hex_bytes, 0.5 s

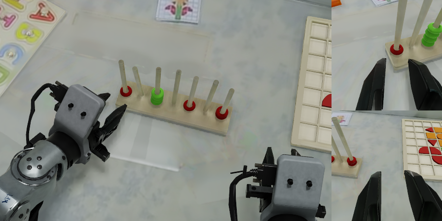R 152 623 170, 11 42 90, 99 0 -12, 25. L -78 685 267, 53 43 73, 81 1 -59, 26. Camera 711, 0 94 35, 100 0 0

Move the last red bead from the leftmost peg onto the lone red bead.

800800800800800800B387FB809850800800800B11
